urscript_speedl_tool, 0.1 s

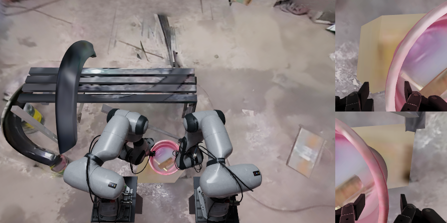R 127 1599 437, -12 99 1, 99 12 -1, 60. L -147 1600 441, 11 99 1, 99 -11 -2, 59. Camera 2039, 0 88 47, 100 0 0

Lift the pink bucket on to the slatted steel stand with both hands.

speedl(in_tool([-0.002, 0.004, 0.000, 0.00, 0.00, 0.00]), a=5) # right
rq_move(84) # right
speedl(in_tool([0.000, 0.000, 0.000, 0.00, 0.00, 0.00]), a=5) # left
rq_move(83) # left
